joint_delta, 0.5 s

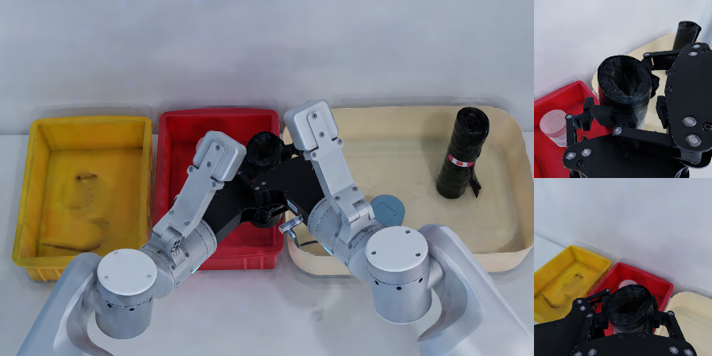R joints 49 23 -42 -90 51 41 -8, 633 -11 239, 77 54 -34, 57 -82 -1, 44. L joints -38 10 30 -87 -23 40 -6, 632 -12 206, 78 -55 -29, -57 -82 0, 69. Camera 96 -25 1039, 54 1 -84, 2 -100 0

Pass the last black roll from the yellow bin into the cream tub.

R475534542463518519459456 L538528475426488550517501
